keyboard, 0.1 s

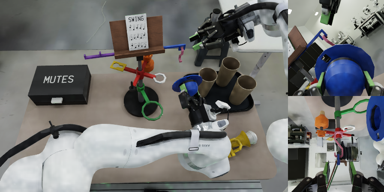R 188 593 622, -86 50 -13, 14 -2 -99, 45. L 174 719 500, -20 -9 97, 74 64 21, 75. Camera 982, -1 84 54, 100 1 0

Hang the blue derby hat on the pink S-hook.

L> f4 w13 e1 j1 x41
